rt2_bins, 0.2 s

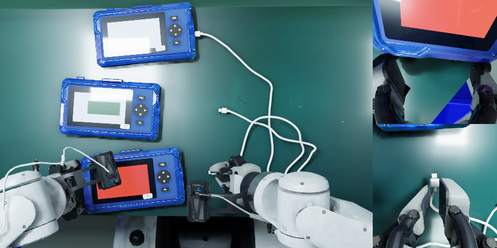R 216 -32 38, 13 49 -86, 99 3 17, 11. L 180 276 14, -1 0 -100, -94 -33 1, 81. Camera 299 2 874, 2 4 -100, 0 -100 -4

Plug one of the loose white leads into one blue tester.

0 127 134 127 132 121 130 255 128 128 128 128 128 128 86
